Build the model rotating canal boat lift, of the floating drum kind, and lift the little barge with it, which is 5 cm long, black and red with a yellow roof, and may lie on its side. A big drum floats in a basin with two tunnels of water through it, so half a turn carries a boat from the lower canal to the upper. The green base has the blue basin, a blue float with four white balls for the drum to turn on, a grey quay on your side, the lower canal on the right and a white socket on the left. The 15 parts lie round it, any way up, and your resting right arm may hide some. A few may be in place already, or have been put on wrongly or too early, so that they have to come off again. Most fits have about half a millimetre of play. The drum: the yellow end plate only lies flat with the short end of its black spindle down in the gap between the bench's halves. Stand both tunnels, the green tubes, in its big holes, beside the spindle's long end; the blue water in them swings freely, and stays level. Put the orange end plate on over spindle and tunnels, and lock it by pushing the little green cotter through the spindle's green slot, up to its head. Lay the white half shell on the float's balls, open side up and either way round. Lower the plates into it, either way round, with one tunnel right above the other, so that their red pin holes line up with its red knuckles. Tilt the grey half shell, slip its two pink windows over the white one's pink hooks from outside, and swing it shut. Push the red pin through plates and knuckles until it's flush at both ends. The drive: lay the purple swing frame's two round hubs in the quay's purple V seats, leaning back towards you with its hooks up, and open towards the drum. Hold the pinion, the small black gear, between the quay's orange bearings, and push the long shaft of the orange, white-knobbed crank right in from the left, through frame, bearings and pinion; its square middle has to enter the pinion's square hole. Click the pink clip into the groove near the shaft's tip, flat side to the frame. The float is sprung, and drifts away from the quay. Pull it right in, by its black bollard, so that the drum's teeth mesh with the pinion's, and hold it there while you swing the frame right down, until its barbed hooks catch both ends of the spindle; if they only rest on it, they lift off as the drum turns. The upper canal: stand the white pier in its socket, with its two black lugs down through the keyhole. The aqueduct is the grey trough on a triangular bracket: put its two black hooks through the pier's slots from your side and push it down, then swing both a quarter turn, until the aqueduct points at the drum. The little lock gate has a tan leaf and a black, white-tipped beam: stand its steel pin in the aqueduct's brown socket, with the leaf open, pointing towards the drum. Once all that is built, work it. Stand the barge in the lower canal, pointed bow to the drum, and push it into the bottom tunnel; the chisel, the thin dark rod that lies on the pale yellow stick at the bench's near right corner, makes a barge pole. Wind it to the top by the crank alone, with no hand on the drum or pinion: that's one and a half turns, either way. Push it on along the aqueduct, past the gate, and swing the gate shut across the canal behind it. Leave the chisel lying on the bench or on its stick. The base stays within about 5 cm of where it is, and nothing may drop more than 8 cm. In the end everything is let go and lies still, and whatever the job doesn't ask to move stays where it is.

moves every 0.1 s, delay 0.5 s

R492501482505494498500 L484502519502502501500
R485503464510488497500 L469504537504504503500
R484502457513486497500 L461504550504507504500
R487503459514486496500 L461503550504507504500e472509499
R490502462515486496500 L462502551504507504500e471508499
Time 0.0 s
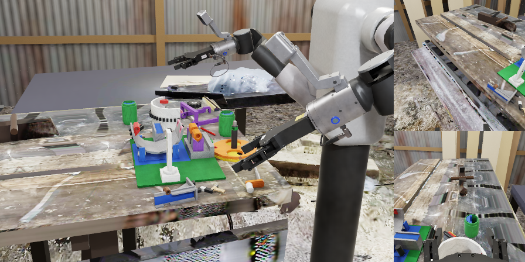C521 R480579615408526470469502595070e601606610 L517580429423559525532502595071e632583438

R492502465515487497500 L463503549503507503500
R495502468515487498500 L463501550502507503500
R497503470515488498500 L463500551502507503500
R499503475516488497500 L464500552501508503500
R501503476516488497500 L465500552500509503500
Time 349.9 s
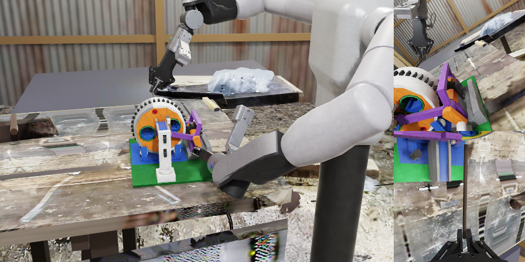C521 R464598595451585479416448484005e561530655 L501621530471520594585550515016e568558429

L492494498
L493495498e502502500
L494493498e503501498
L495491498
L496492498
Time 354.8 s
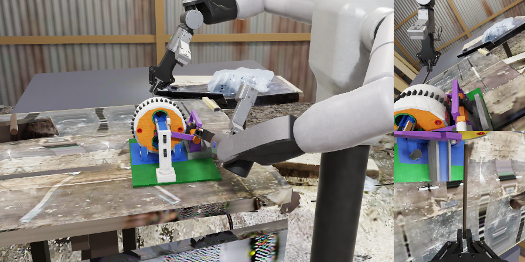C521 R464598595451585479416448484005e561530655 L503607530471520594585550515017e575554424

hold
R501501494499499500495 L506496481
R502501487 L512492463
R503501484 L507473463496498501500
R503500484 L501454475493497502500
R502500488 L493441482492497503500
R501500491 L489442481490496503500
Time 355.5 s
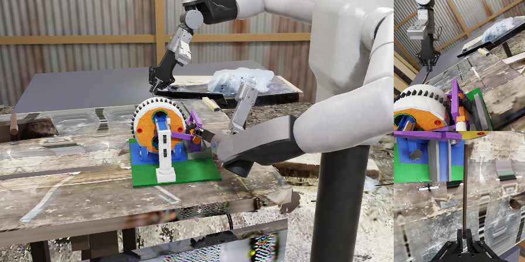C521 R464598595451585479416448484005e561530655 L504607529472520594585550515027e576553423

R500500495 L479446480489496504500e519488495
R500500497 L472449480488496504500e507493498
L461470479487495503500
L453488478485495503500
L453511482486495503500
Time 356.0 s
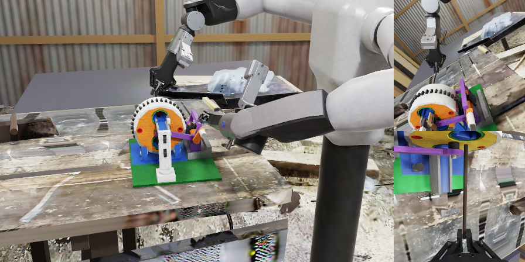C521 R465598589452585478416448484005e559530654 L506591515468530590585551513027e589543416

L455522485488496503500
L462537487490496501500
L466542488491496501500e475516512
L476539492493497500500e482517510
L483531495496498499500
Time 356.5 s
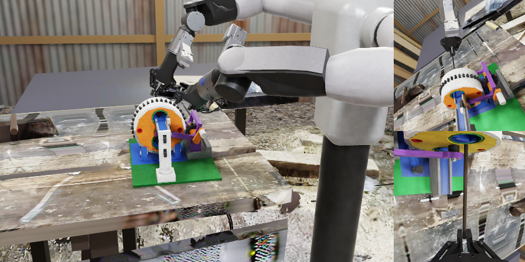C521 R465598588452585478416448484005e558530653 L489579504460549577582557506027e588540416

L486525496497499500500
L487523495497499500500
L489523496496499500500
L490523496496498501500
L492520497497499500500
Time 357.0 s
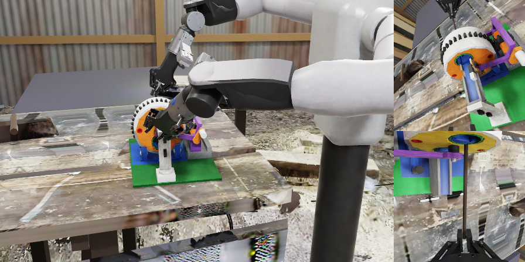C521 R465598588452585478416448484005e558530653 L473596498455560566580559501027e576545421

L493519496498499499500
L494513497
L496511499498499500500
L497507499
L498504500e499506502
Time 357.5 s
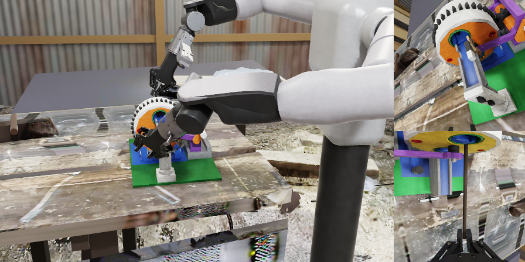C521 R465598588452585478416448484005e558530653 L467607496453564561580560499027e571548424

L498502500e500506501
hold
hold
hold
hold
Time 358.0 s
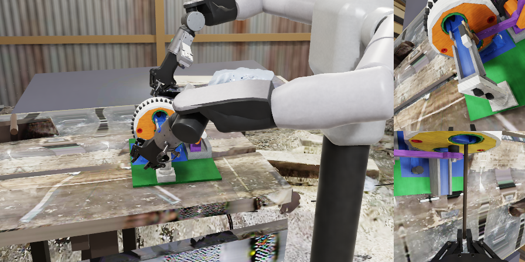C521 R465598588452585478416448484005e558530653 L465613494452566558580560498027e569549426

R501500495
R502500489
R502500485
R502500485
R503501486
R503501486
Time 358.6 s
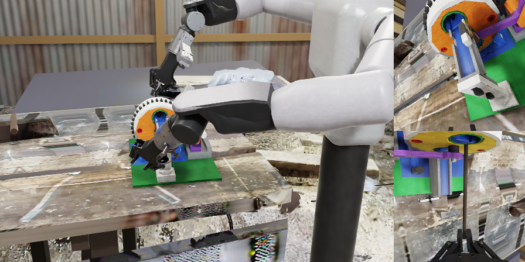C521 R465598588452585478416448484005e558530653 L464613495452566558580560498027e569551426

R503501486
R503500485
R503500485
R502500485
R502501486
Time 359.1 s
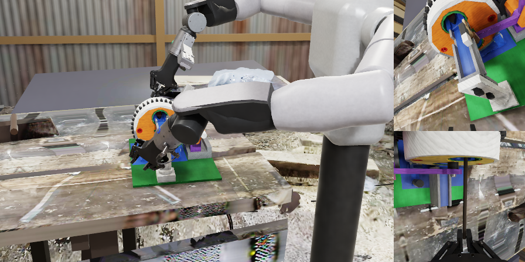C521 R466598581451585478416448484005e555530651 L464613495452566558580560498027e569551426

R503501486
R503501485
R503500485
R503501485e493506494
R503501486e493507494
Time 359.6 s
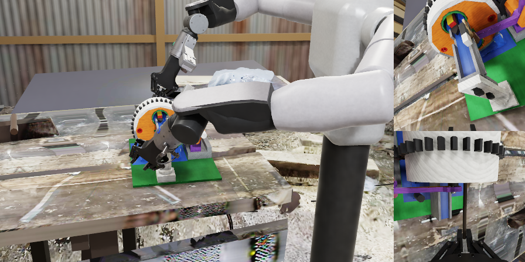C521 R468598574451585478416448484005e552530648 L464613495452566558580560498027e569551426

R504502485
R503501486
R503501486
R502501489
R502500491
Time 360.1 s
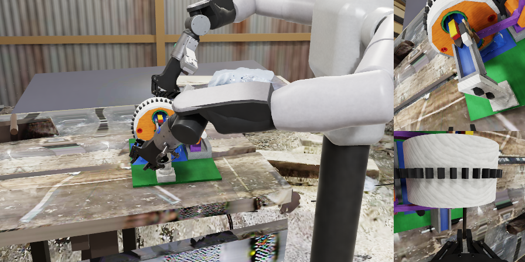C521 R469598567451584478416448485005e549531645 L464613495452566558580560498027e569551426

R501500495
R501500495
R501500495
R501500493
R501500493
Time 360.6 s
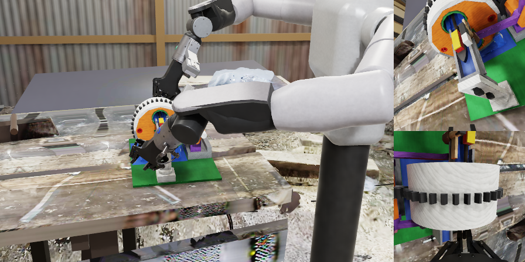C521 R470599561452585478416448484005e546532642 L464613495452566558580560498027e569551426

R501501495
hold
hold
hold
hold
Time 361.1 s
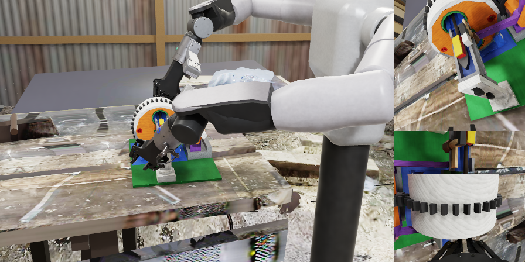C521 R471599558452585478416448484005e544532640 L464613495452566558580560498027e569551426

R496499519 L503480506497498497495
R493498538 L506459512493496493495
R490498551 L505441520493496493491
R491498551 L505440520493496493493
R490498551 L506443523493496493490
R490497552 L506443524492496493493e477480515
R491497551e522507518 L508447526491495491492e473476522
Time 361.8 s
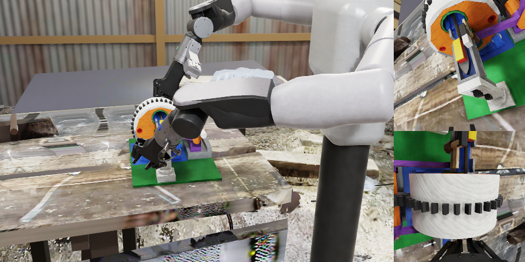C521 R470599561452585477416448483005e546532642 L466610495455571554583555498025e568549426

R491498551e521508516 L508449529492495491495
R500504547502502492495 L507459527490495490491
R508507546503502484495 L507469525489494489495
R517511541503501483495 L507486523489493489500
R525517540504501483495 L506497521489493489500e483459541
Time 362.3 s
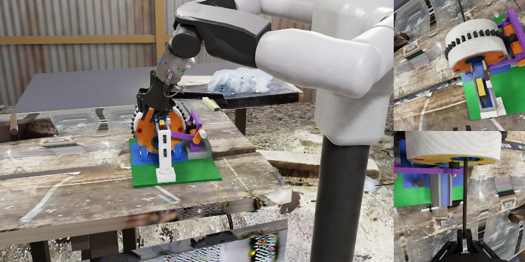C521 R466598585452585477416448483005e557532652 L470585504464585538592540500011e560537431

R532526535504501481495 L506517516489493488500e485465542
R532530532503501481495 L502528510487493490500
R523529521503501485495 L501531504490495492500
R514525512503501488495 L501527502494497494500
R509521505502500490495 L499521499496497496500
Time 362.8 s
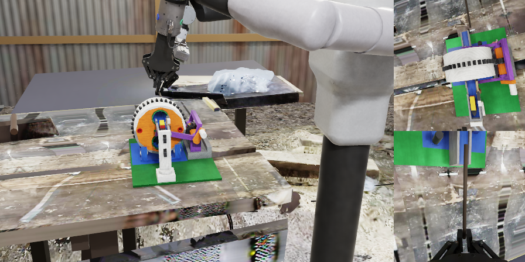C521 R471602606470594481407467482005e561533655 L475572517480596520598519506000e547522448

R508520505501500491495 L501520500496498496500e496495517
R506521504501500494495e490497492 L501515501497498497500e498491515
R503523503e493497494 L498509497497499499500
R500518503 L498505498
R500514501 L499504499499500499500
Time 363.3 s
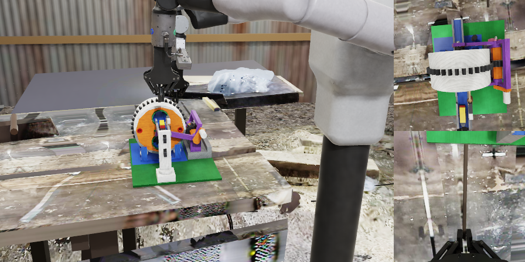C521 R482614617496599486402493483005e559534654 L477584521494600504599506513000e541514464

R502511501 L500503500e501490509
R502509501 Le503486509
R501506501 L496498496
R501505501e497492497 L497498497
R501503501e498492498
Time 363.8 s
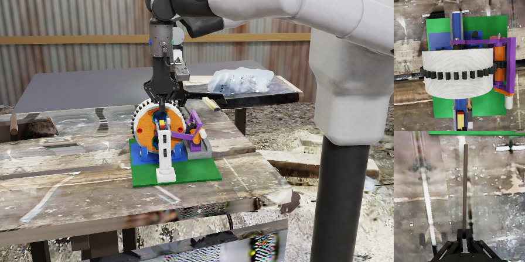C521 R483623618502599487401500483005e555534651 L477589522498600500599502515000e540513469

R499499503 Le502494503
R499499502 Le502494503
L498499498
hold
hold
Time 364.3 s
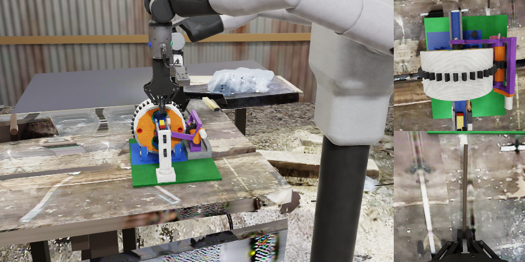C521 R484627617503599487401500483005e554534650 L477590522499600500599501515000e541510471

hold
R500504501
R500508501499500500495
R500507501
R501504500 Le503491505
R500501499500500500514 Le503491505
R500501499500500500506e498495498 L498499496
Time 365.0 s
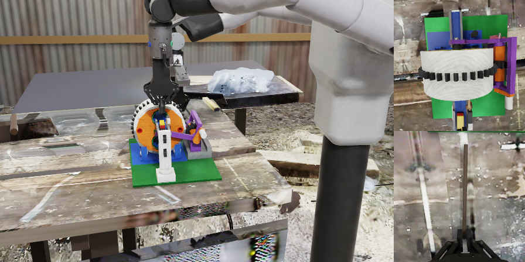C521 R484627618503599487402500483005e553533650 L477590522499600500599501515000e541509472

Re498495498
hold
hold
hold
hold
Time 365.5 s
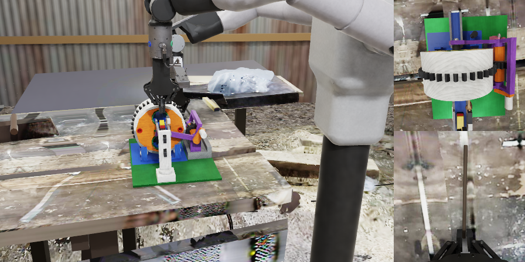C521 R484629618502599486401500483009e553534649 L477590522499600500599501515000e542507473

R500490501500500500506 L500505500
R500480502500500500506 L500510500
R499477503500500500505 L501515500
R498478503 L502516500
R499479503 L502510500
R499479503 L502505500
R499482503e503486500 L504501499e502493501
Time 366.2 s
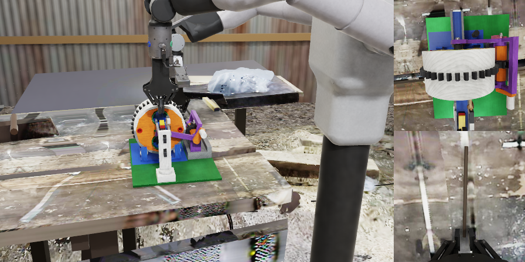C521 R484627618503599487402500482014e553532649 L477591521498600500599502515000e541507473

R499484502e502485499 L507501498e504491499
R499488503 L508500496
R499490501 L509500497
R501494501 L509500498
R501496501 L509499500
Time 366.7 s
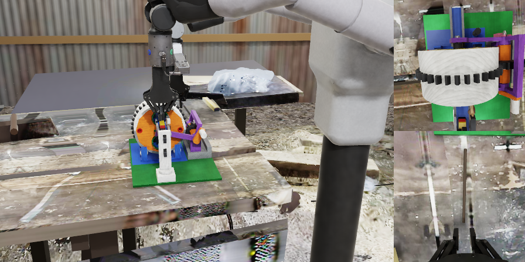C521 R484617620503599486402501483016e555529651 L477595521499600500599501515000e541509473

R501498500e500491498 L509500503
Re499490497 L508500503
L508500504
L507499505
L507499507e502493504
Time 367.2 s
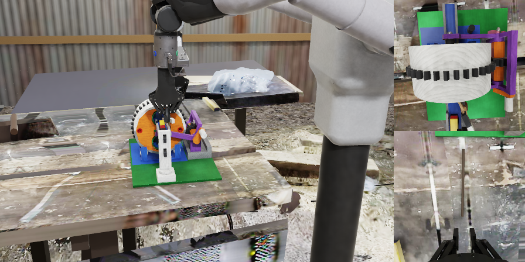C521 R483612620502599487402500483016e555524650 L481596520498600500599502515000e542506471

L506499508e502493506
L504500507
L504501507
L503501505
L502500503
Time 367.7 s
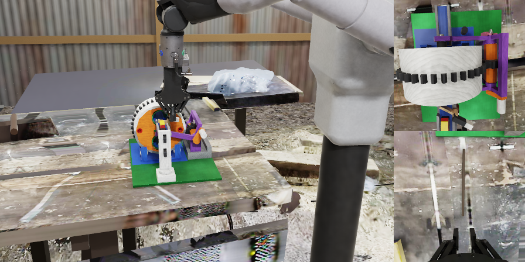C521 R483612621503599487402500483016e555522650 L484596522499600500599501515000e543505470

L501500502
hold
L501500499
L500499497
L500498496
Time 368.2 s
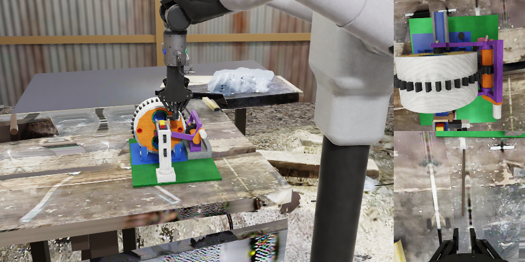C521 R483612621503599487402500483016e555522650 L486596525498600500599502515000e543504472

L499498495
L499489497
L500480499
L499476500
L499478500
L500479500
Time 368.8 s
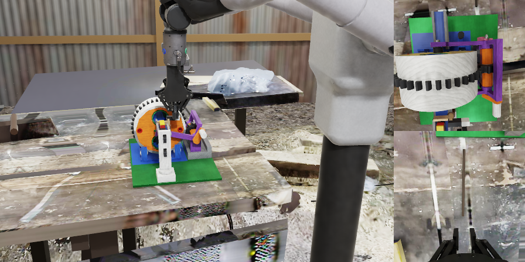C521 R483612620503599487402500483016e555522650 L486595524498600500599502515000e544503471

L500479500
L499481500
L499484500
L500488500
L500491501e505491506
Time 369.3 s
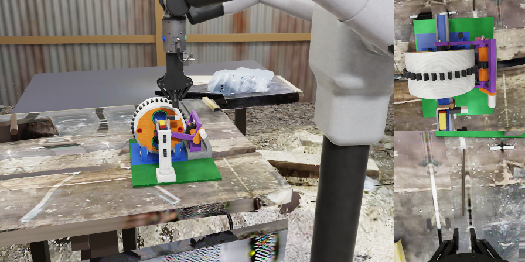C521 R483612620503599487402500483016e555522650 L486586523499600500599501515000e546499472

L500494501e504492506
L499495499
L500498499
hold
hold
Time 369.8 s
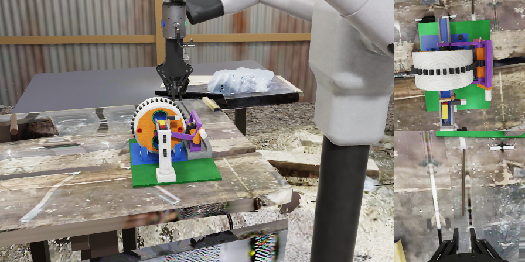C521 R483612620503599487402500483016e555522650 L486578523499600500599501515000e548495473

hold
L501500501500500500531
L500500501500500500531
L500500500500500500525
L500500500500500500507
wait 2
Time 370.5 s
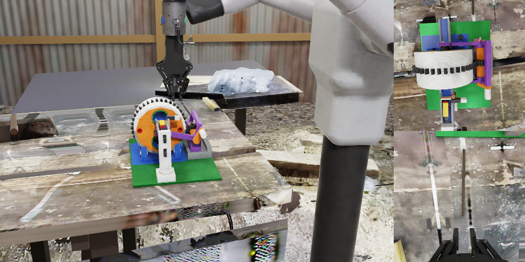C521 R483612620503599487402500483016e555522650 L486577523498600500599502515003e549493474

hold
hold
hold
hold
hold
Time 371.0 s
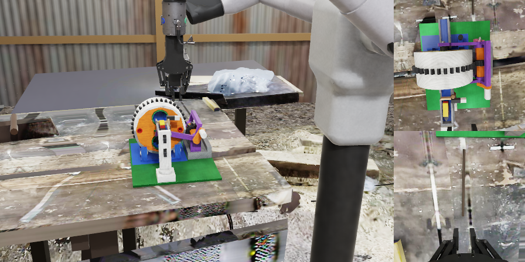C521 R483612620503599487402500483016e555522650 L486577523498600500599502515031e549493474

hold
hold
hold
hold
hold
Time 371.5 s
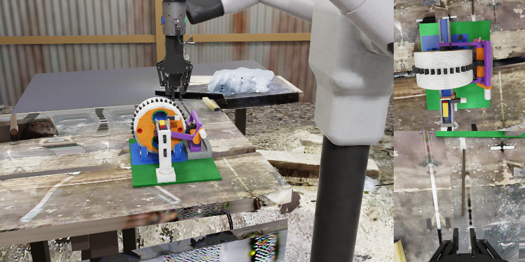C521 R483612620503599487402500483016e555522650 L486577523498600500599502515031e549493474

hold
hold
hold
hold
hold
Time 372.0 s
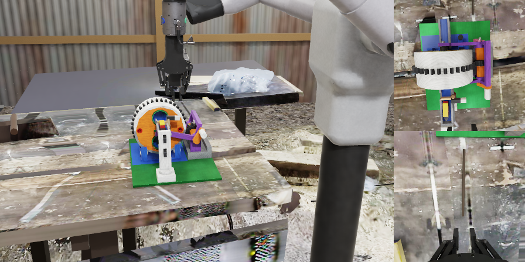C521 R483612620503599487402500483016e555522650 L486577523498600500599502515031e549493474

done
